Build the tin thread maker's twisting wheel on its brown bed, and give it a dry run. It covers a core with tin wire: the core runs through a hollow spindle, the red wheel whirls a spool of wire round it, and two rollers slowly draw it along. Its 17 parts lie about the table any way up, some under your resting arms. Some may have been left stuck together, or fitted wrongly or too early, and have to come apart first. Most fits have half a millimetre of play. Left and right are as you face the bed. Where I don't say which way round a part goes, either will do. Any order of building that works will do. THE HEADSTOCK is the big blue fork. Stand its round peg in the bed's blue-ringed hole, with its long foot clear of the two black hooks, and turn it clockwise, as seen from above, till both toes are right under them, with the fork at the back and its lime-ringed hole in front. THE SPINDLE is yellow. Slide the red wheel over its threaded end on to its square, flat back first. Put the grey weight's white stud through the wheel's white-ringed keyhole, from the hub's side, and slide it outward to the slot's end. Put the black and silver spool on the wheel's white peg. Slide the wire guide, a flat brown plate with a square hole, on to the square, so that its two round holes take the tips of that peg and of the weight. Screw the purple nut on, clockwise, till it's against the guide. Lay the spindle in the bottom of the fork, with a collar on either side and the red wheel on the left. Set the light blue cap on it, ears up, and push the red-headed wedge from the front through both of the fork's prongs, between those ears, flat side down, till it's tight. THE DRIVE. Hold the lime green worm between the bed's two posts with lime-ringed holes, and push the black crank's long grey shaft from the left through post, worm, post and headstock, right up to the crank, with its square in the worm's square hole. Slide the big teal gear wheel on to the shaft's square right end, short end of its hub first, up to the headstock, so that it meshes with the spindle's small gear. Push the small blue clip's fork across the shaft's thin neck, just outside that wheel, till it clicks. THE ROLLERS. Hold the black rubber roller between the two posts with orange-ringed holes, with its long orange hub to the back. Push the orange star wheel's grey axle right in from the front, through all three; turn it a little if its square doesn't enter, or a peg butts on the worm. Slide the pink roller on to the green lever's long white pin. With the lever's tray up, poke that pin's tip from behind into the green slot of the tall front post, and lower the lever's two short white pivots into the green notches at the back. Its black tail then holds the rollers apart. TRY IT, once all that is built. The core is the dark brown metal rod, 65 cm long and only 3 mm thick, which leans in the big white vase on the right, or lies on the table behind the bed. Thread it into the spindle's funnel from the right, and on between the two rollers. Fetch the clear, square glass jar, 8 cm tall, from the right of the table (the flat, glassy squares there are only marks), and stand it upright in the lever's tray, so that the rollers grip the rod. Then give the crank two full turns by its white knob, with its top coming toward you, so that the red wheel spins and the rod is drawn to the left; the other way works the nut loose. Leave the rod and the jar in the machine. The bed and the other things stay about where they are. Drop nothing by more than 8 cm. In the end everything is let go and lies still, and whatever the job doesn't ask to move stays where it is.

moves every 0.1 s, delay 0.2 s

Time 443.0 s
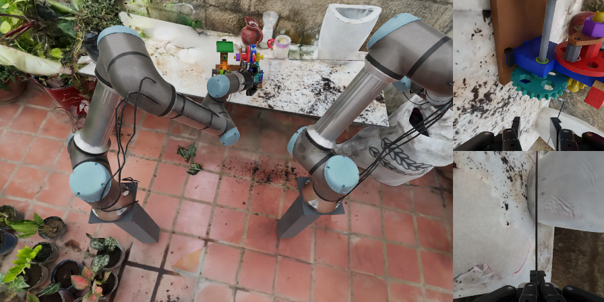C561 R698711499493569572499428569003 L548706463559547565495421561040

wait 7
R496498500
R492497500
R487497500
R484497501
R483497501500501500497
R482497501
R486498500
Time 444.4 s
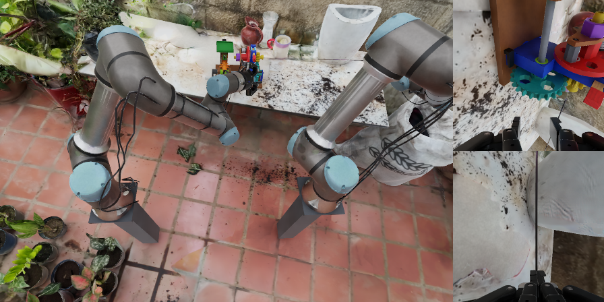C561 R695710499493569572499428569003 L548706463560547565495421561040

R490499500
R494500500
R497500500
R498500500
hold
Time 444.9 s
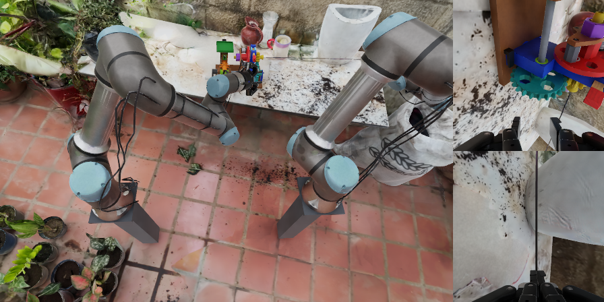C561 R692709499493569572500428569003 L548706463560547565495421561040

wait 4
R498500500
R495500500500500499497
R492500500
R491500500
R491500500
R491500500
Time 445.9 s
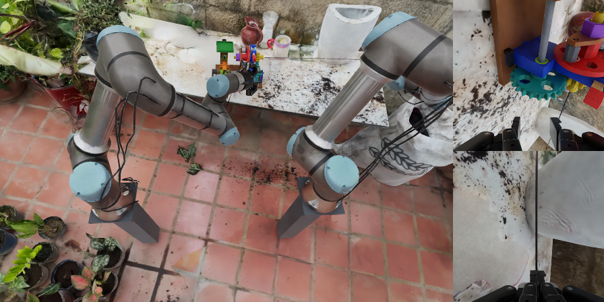C561 R691709499494569572499428569003 L548706463560547565495421561040

R491500500
R491500500
R491499500
R491499500
R491499499
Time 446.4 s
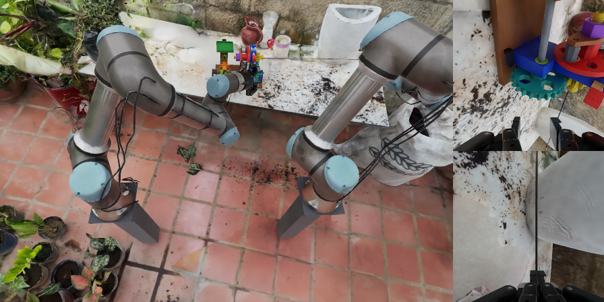C561 R688709499494569572499428569003 L548706463560547565495421561040

R491499499
R491500499
R491500500
R489500500
R488500500
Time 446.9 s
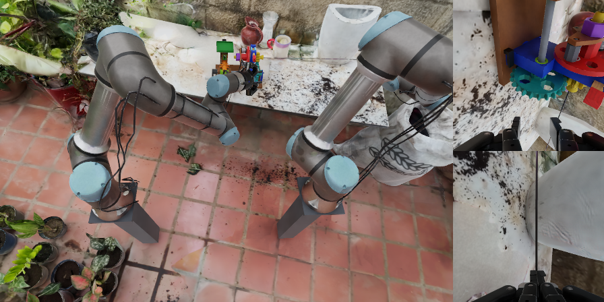C561 R685709499494569572499428569003 L548706463560547565495421561040

R486499500
R485499499
R485499499
R484499499
R484500500
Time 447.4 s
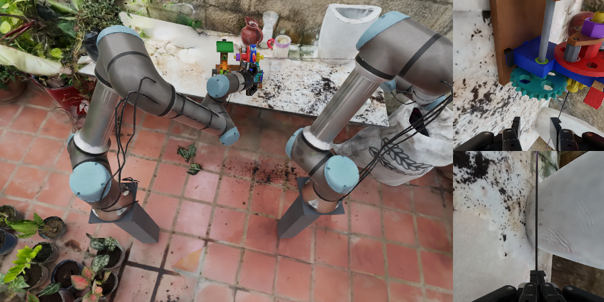C561 R681709499494569572499428569003 L548706463560547565495421561040

R484500500
R484500500
R484500499
R484499499
R484499499
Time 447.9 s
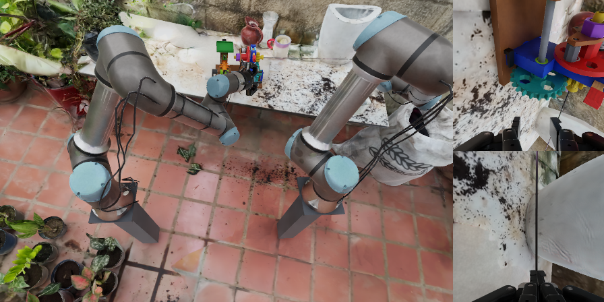C561 R676709499494569572499428569003 L548706463560547565495421561040

R484499500
R483499500
R483500500
R483500500
R484500499
